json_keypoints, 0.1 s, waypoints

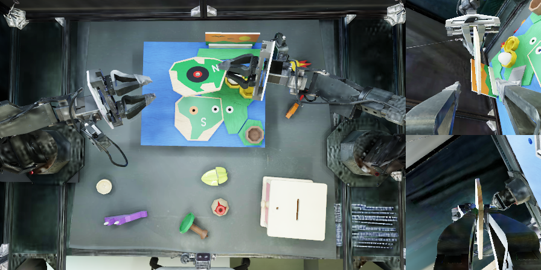R 197 -46 226, 23 96 -14, -50 -1 -87, 5. L 139 117 263, 22 -97 -12, -50 -1 -87, 40. Camera 6 -14 861, 5 2 -100, 0 -100 -2
{"right": {"points": [169.2, -161.2, 243.0, 202.7, -45.5, 236.6, 190.4, -45.7, 215.2]}, "left": {"points": [112.0, 233.0, 277.4, 123.7, 116.7, 237.0, 153.3, 117.0, 288.7]}}

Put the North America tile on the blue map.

{"right": {"points": [168.6, -161.1, 242.5, 201.7, -45.6, 234.6, 191.8, -45.7, 217.2]}, "left": {"points": [116.0, 204.9, 271.5, 128.1, 88.6, 231.0, 158.3, 89.2, 283.0]}}
